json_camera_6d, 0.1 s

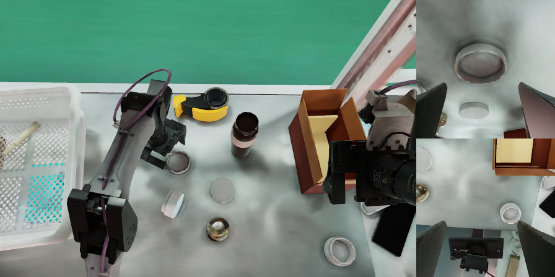R 260 83 490, -5 -6 100, 100 -4 5, 87. L -103 46 787, 1 41 91, 44 -82 36, 87. Camera 786, 0 -43 -90
{"right": {"position": [0.260, 0.083, 0.490], "rotation": [-0.034, -0.997, -0.062, 0.998, -0.037, 0.049], "gripper": 0.087}, "left": {"position": [-0.103, 0.046, 0.787], "rotation": [-0.896, -0.404, 0.186, 0.445, -0.819, 0.362], "gripper": 0.087}}

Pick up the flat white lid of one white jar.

{"right": {"position": [0.260, 0.083, 0.490], "rotation": [-0.034, -0.997, -0.062, 0.998, -0.037, 0.049], "gripper": 0.087}, "left": {"position": [-0.099, 0.060, 0.807], "rotation": [-0.895, -0.399, 0.196, 0.445, -0.806, 0.391], "gripper": 0.087}}
